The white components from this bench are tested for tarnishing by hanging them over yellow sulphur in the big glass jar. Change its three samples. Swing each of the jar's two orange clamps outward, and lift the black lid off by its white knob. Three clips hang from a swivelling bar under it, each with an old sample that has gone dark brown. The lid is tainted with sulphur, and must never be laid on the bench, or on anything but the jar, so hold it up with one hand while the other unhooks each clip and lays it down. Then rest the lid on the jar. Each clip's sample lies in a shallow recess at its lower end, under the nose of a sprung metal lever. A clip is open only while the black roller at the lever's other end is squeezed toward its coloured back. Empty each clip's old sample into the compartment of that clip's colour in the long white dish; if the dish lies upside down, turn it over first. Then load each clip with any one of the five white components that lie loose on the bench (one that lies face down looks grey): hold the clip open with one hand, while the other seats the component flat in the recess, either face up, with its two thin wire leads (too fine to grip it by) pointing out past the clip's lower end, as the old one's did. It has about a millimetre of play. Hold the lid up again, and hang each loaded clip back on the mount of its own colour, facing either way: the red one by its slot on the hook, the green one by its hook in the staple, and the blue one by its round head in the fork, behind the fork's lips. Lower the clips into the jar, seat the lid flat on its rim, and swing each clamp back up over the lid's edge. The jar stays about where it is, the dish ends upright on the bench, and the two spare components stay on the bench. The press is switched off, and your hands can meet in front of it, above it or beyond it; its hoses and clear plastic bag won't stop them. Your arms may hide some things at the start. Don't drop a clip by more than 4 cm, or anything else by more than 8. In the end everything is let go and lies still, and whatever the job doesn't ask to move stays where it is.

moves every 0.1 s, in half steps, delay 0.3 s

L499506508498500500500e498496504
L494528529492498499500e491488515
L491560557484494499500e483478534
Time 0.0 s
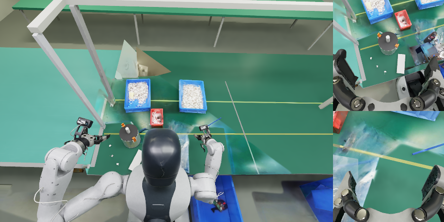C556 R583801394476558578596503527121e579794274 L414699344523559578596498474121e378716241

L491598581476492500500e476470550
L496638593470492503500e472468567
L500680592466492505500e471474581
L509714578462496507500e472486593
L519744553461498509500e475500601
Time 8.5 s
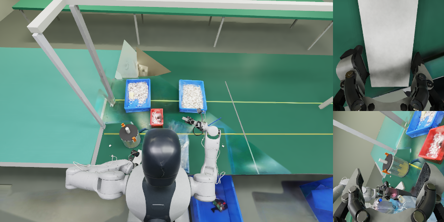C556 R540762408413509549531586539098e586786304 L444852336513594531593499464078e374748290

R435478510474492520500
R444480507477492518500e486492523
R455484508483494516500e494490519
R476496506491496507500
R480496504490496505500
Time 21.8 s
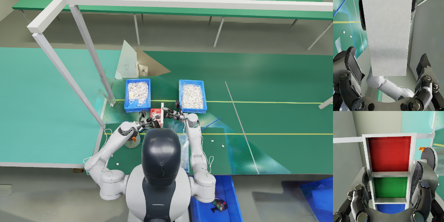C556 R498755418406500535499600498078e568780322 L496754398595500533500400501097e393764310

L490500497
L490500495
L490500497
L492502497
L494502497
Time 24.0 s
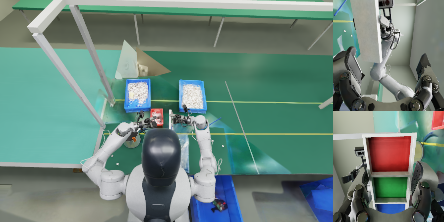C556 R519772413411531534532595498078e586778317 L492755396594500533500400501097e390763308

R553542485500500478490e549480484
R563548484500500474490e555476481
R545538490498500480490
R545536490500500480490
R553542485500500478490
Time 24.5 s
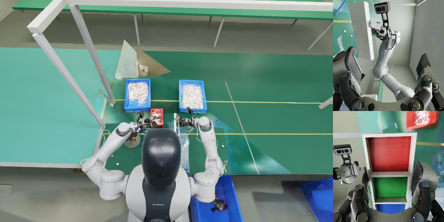C556 R531781410418546534549587498078e595775313 L492755396594500533500400501097e390763308

R563548484500500474490
R543534488498500482490
R543534486498500482490e535476485
R553542483500500478490e539474483
R567548484500500472490
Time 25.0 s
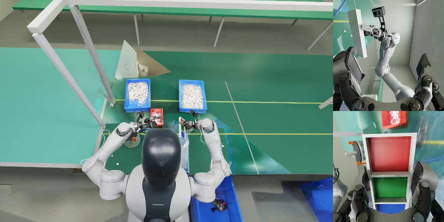C556 R543791407428560535564577498078e603772310 L492755396594500533500400501097e390763308

R545532490500500480490
R541534488498500482490
R551542485500500478490
R563548482500500474490
R543534488498500482490
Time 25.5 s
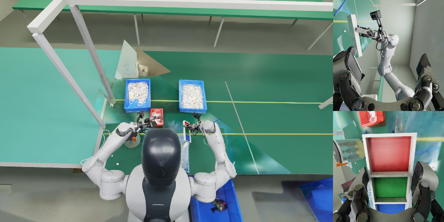C556 R554800404440572534576565498078e610767306 L492755396594500533500400501097e390763308

R543532488498500482490
R553540485500500478490e523478486
R565548484500500474490e524478482
R545534486498500482490
R543532488500502482490
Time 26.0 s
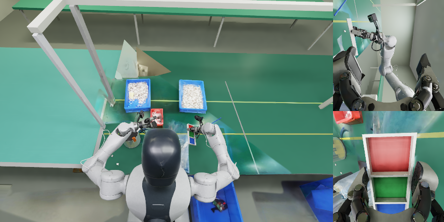C556 R565809401454582534587550498078e613765303 L492755396594500533500400501097e390763308

R553540485500500478490
R563548480498500474490
R543532488498500482490
R543534488498500482490
R555540487500500478490
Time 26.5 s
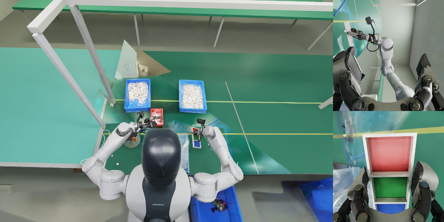C556 R578819398470589534594533499078e617762300 L492755396594500533500400501097e390763308

R565548480500502474490
R545534484498502482490
R539536485499500484490
R549546488500500480490
R555556483498500478490
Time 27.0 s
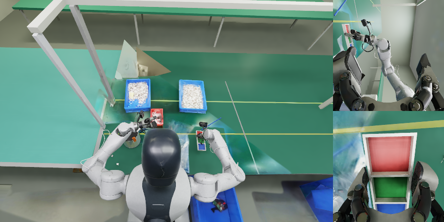C556 R590828395486593534599515498078e619760298 L492755396594500533500400501097e390763308

R535536487497500486490
R515534493499500494490
R506540497
R503546494
R503538494
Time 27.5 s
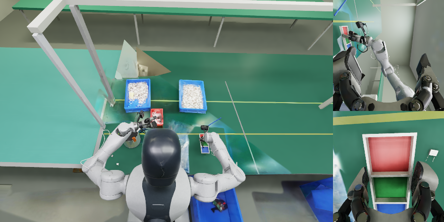C556 R599838393499594534600501498078e619761296 L492755396594500533500400501097e390763308

R504530498
R504524498498500498490
R502518498
R500514498
R500512502
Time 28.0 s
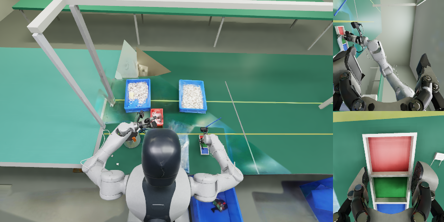C556 R600846393500594534600501498078e617764297 L492755396594500533500400501097e390763308

R502514500
R502516500
R502512500e492512497
R500506498e494510497
hold
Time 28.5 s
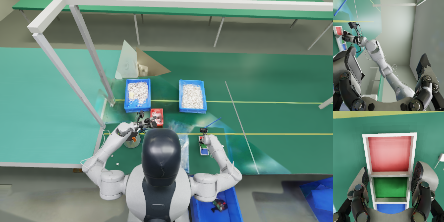C556 R600850392500594533600500498078e616765297 L492755396594500533500400501097e390763308

R502502498500500500519
R502500500500500500519
R502500500500500500517
hold
hold
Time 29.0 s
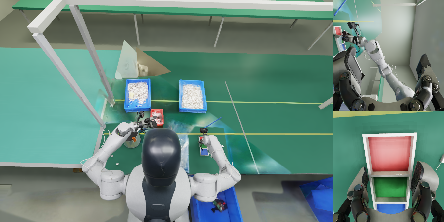C556 R600851392500594534600500498086e615767297 L492755396594500533500400501097e390763308

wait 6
R498458500
R494414501504500500500
R481398512518494504480
R469410515527490510480
R461426507531488511466
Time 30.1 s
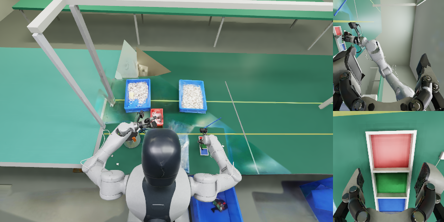C556 R599846392500594533600500498096e616765296 L492755396594500533500400501097e390763308

R459428508533488511477
R456432506531488509468
R456432506531488509480e515482463
R455430508531486511488e513484465
R452432506531488513500
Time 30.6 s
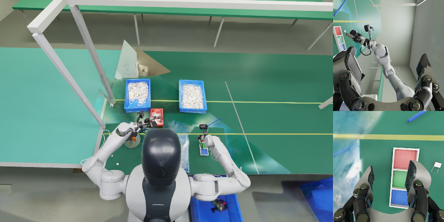C556 R590824396488582556599509508054e623757287 L492755396594500533500400501097e390763308

R454432506533488513500
R452432506533488511500
R454434506531488511500
R453432508531486511500
R455432508531488511500
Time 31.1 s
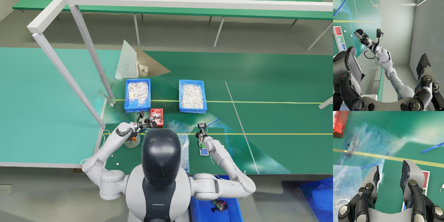C556 R578805399473559576596515522038e626753280 L492755396594500533500400501097e390763308

R455430510531488511500
R453430510531488513500
R453430510533488513500e481540494
R451428510533488513500e478548498
R451428512533490515500
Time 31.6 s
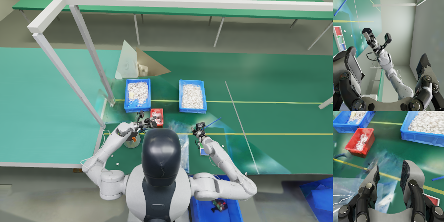C556 R566787402459532585591516538038e626753278 L492755396594500533500400501097e390763308

R453424512533488515500
R453426512533488515500
R453424514533490515500
R451424514533488515500
R451422514533488515500
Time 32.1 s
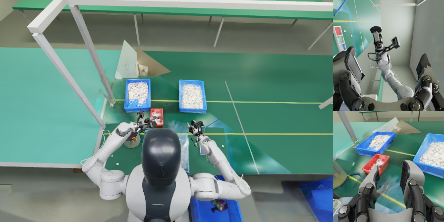C556 R554769404447501585584512552038e621762279 L492755396594500533500400501097e390763308

R453424514533488515500
R451424512533488515500
R453424514533488513500
R471450509521494508500e463528531
R490480505506498503500e481516512
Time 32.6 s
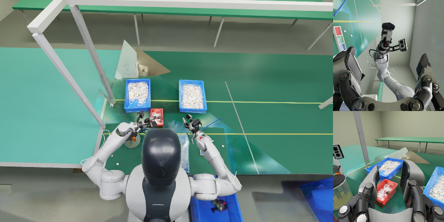C556 R542751406440470575577505563038e613772286 L492755396594500533500400501097e390763308

R500496502
hold
hold
hold
hold
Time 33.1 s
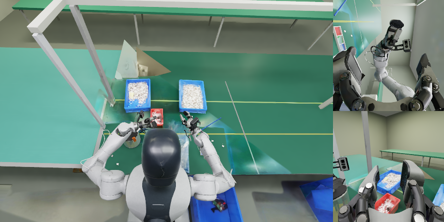C556 R538743407439459568574500567038e607777292 L492755396594500533500400501097e390763308

L500502498502500504500e498498500
L497506490511504511500e490490501
L490514479522508524500e482478498
L481524472531512535500e472468496
L473532464538516545500e465458493
L460546461543520554500e461450489
L444558461546522562500e459444486
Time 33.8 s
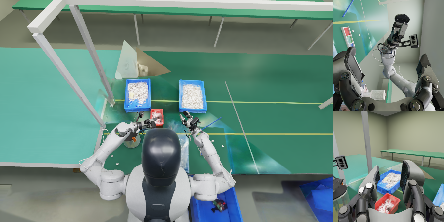C556 R538743408439459568574501567038e607777292 L491757393595508530512401490097e387760307

L427566466544522568500e458440480
L409570472543522573500e462438477
L392566477539522573500e464438473
L380558484532520571500e469440471
L375548493528516568500e473446470
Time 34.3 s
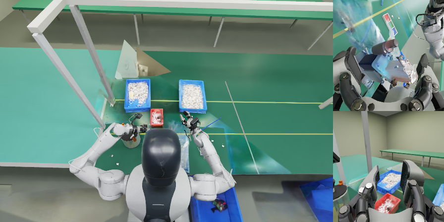C556 R538743408439459568574501567038e607777292 L477771383584548523553432449097e378748304

L381534496524512562500e479452472
L395522497519510553500e484460475
L420510499513508539500e488470481
L450504500508504521500e495484488
L482500500503500508500e498494496
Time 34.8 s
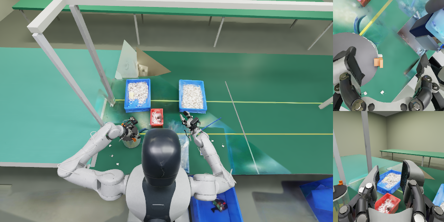C556 R538743408439459568574501567038e607777292 L448785380548583530568487428097e371734297

hold
hold
hold
hold
L500500500500500500460
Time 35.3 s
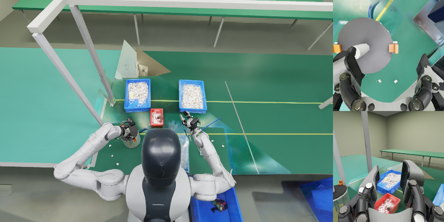C556 R538743408439459568574501567038e607777292 L439786380536587533568499426097e370731294

L500500500500500500460
L500500500500500500460
L500500500500500500460
L500500500500500500460
L500500500500500500461
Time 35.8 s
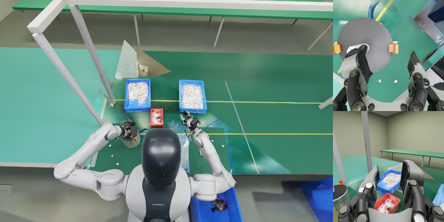C556 R538743408439459568574501567038e607777292 L439786380536587533568500426060e370731294

L500500500500500500477
L500500500500500500493
hold
hold
hold
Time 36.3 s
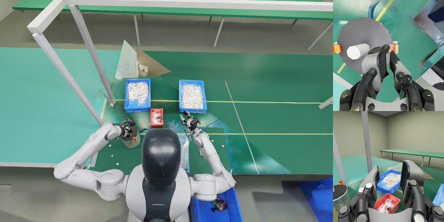C556 R538743408439459568574501567038e607777292 L439786380536587533568500426000e370731294

L500510500
L500520500
L500528500
L502532498
L502530498
L502530498
L500530500
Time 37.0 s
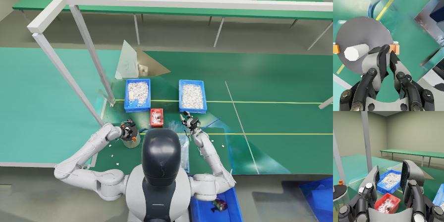C556 R538743408439459568574501567038e607777292 L439789380536587533568500426000e370732294

L502530498
L502530498
L502530500
L500530498
L502528498
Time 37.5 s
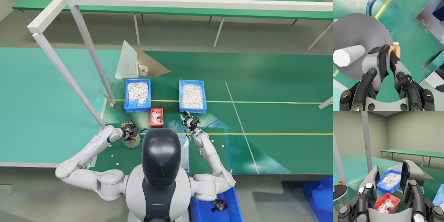C556 R538743408439459568574501567038e607777292 L440796380536587533568500426000e370733295

L505524493
L509518489
L515510483
L518506480
L518506478
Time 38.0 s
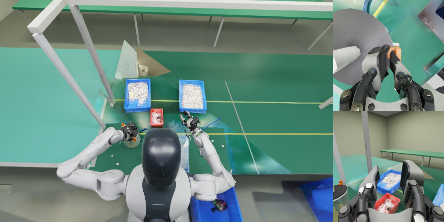C556 R538743408439459568574501567038e607777292 L440802379536587533568500427000e371735295

L518506478
L518508478
L518510478
L518512478
L516514479
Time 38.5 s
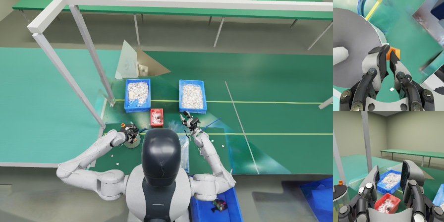C556 R538743408439459568574501567038e607777292 L444803375536587533568500427000e371735294

L516514479
L516514480
L511508487
L505496493
L502486498
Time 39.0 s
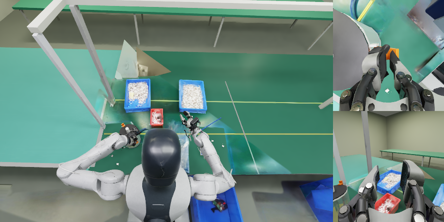C556 R538743408439459568574501567038e607777292 L448805371536587533568500427000e371736293

L498478500
L497472506
L497470506
L497472506
L497472506
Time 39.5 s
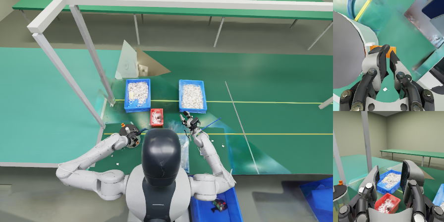C556 R538743408439459568574501567038e607777292 L449803369536587532568499427000e370735293

L497472506
L497482506
L498492504
hold
hold
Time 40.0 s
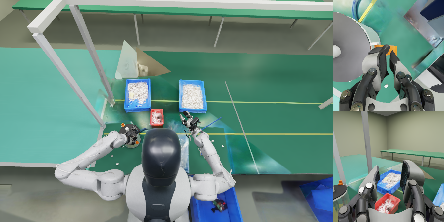C556 R538743408439459568574501567038e607777292 L448797370536587533568499427000e370733293

L488482525506498499500e500496502
L463438584518488496500e499486508
L428380645532476493500e499474514
L408336669539472491500e499468514
L410328646539474489500e499468510
L436372594527482492500e499478506
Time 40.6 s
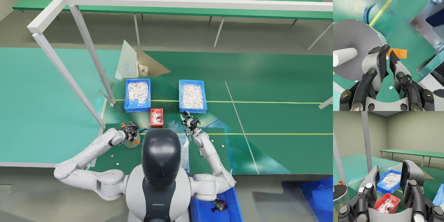C556 R538743408439459568574501567038e607777292 L444789381536584541572503430000e370731294

L469442539512492497500e500490502
L493488509
hold
hold
hold
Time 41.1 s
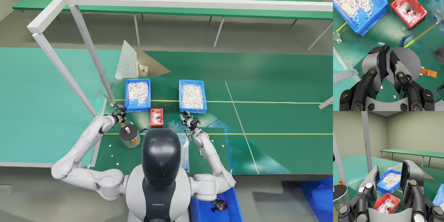C556 R538743408439459568574501567038e607777292 L429760405533570564582513444000e370726296

L496510502498500500500e500502502
L487534509492504501500e505508512
L477564516484510503500e508518525
L465592517478514506500e513524537
L459608512474516506500e518526543
L456614504473516508500e520526542
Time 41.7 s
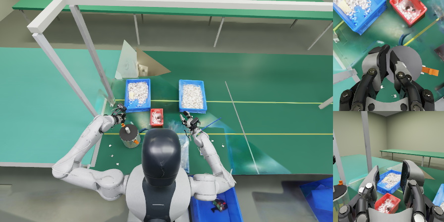C556 R538743408439459568574501567038e607777292 L427765406534573560580511441000e370727297

L460606498475516508500e522524540
L467584495480512506500e519520532
L478554496486508505500e512512521
L492522499494502503500e507506509
L498504502
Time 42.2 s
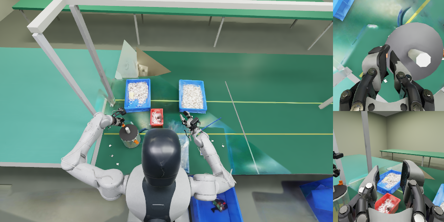C556 R538743408439459568574501567038e607777292 L418790407537585537569502428000e374732306

hold
hold
hold
L500512500
L498522502
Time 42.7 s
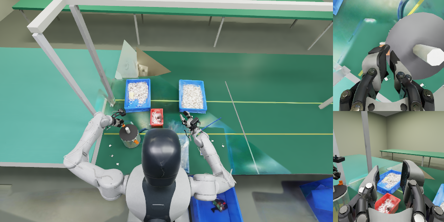C556 R538743408439459568574501567038e607777292 L416795407536587533568500427000e376734309

L500528500
L500530498
L500528500
L498526502
L495518507
L489514511
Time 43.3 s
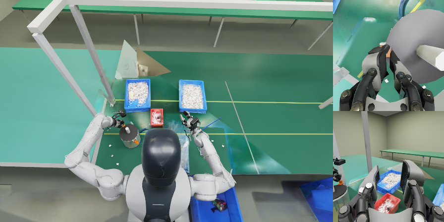C556 R538743408439459568574501567038e607777292 L416800407536587533568500427000e376735309

L485508517
L484504520
L484502521
L484502521
L484506521
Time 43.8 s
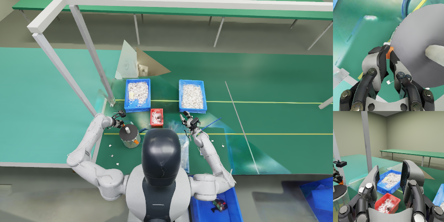C556 R538743408439459568574501567038e607777292 L413804409536587532568499426000e378737312

L484508521
L484510520
L484510520
L485508517
L487504517
